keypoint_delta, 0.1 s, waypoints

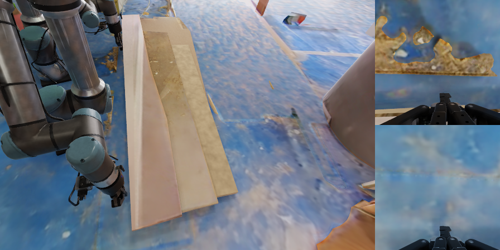R -151 714 231, 14 99 3, -20 0 98, 0. L -350 714 1163, 13 99 3, -21 0 98, 0. Camera 755, 9 78 62, 99 -11 0

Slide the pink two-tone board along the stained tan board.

R506503501500501496498500505 L500499500502501495500501504
